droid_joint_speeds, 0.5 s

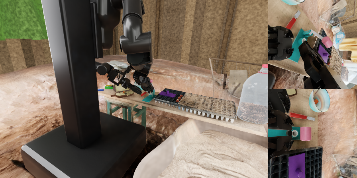R joints 41 -23 13 -121 -25 21 -25, 263 -219 78, 71 -1 -70, -1 -100 0, 16. L joints 2 18 -62 -93 0 18 6, 241 -154 60, 49 -67 -56, -84 -53 -10, 0. Camera -701 -649 447, 82 48 -32, 51 -86 0

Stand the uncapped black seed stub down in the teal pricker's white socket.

[0.00, 0.00, 0.00, 0.00, 0.00, 0.00, 0.00, 1.00, 0.12, -0.10, 0.01, 0.26, 0.02, -0.38, 0.15, 1.00]
